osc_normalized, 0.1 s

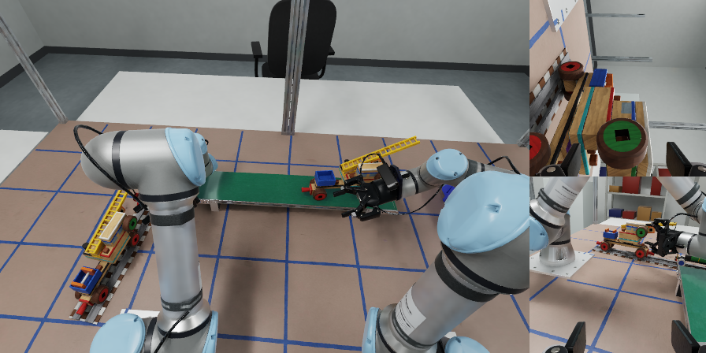R 404 -147 221, -21 93 -31, 97 25 8, 72. L 365 482 146, -80 60 -6, -6 1 100, 75. Camera -110 57 897, 67 3 -74, 6 -100 1

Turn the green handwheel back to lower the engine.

[0.000, 0.000, 0.000, 0.000, 0.000, 0.000, -0.65, 0.148, -0.016, 0.008, 0.058, -0.189, -0.005, -0.71]
